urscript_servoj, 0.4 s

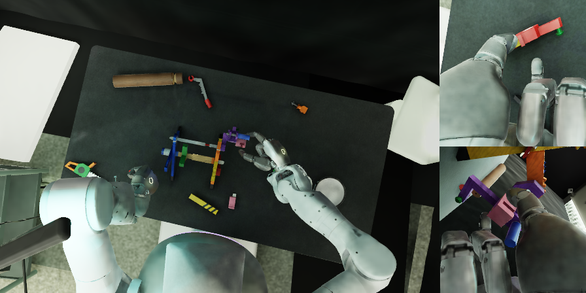R joints 72 -52 -16 94 -52 -28 10, 448 -60 102, 5 89 -46, -98 13 15, 36, tips -52 -73 200, -48 -118 200, -27 -79 96, -7 -82 91, 12 -87 82. L joints 133 -13 -95 132 -87 -21 -37, 260 281 66, -5 53 -84, 87 -40 -30, 33, tips -52 74 195, -52 118 196, -26 78 96, -7 82 92, 11 86 82. Camera 381 10 1287, 4 1 -100, 16 -99 0
servoj([1.2645, -0.9009, -0.2721, 1.6376, -0.9026, -0.4972, 0.1819]) # right
rq_move(159) # right
set_thumb([-0.052, -0.073, 0.200]) # right
set_index([-0.048, -0.118, 0.200]) # right
set_middle([-0.027, -0.079, 0.096]) # right
set_ring([-0.007, -0.082, 0.091]) # right
set_little([0.012, -0.087, 0.082]) # right
servoj([2.3187, -0.2247, -1.6582, 2.3021, -1.5212, -0.3706, -0.6527]) # left
rq_move(167) # left
set_thumb([-0.052, 0.074, 0.195]) # left
set_index([-0.052, 0.118, 0.196]) # left
set_middle([-0.026, 0.078, 0.096]) # left
set_ring([-0.007, 0.082, 0.092]) # left
set_little([0.011, 0.086, 0.082]) # left

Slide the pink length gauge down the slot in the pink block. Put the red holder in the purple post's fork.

rq_move(152) # right
set_thumb([-0.051, -0.074, 0.200]) # right
set_index([-0.048, -0.117, 0.199]) # right
servoj([2.3145, -0.4855, -1.6532, 2.3304, -1.8534, -0.2284, -0.6896]) # left
rq_move(171) # left
set_middle([-0.026, 0.078, 0.097]) # left
